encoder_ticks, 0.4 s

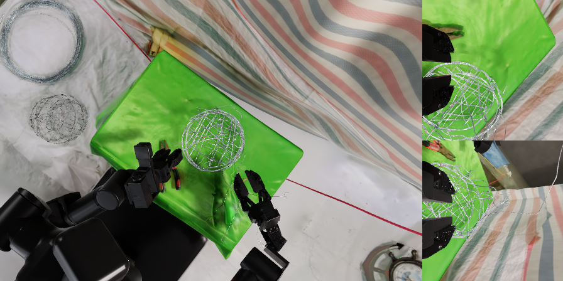R joints 7 -28 -10 -109 -16 25 63, 437 -195 175, 45 83 -33, 85 -52 -14, 22. L joints 12 1 -30 -134 62 28 87, 354 52 152, 56 7 -83, 57 -76 32, 20. Camera 420 -76 1493, 4 3 -100, 60 -80 0
2123,1732,1939,813,1862,2336,2766,22,2182,2061,1709,523,2755,2361,3043,20

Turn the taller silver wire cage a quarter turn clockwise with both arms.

2035,1736,2011,944,1868,2247,2835,20,2131,2055,1636,624,2761,2189,3068,20
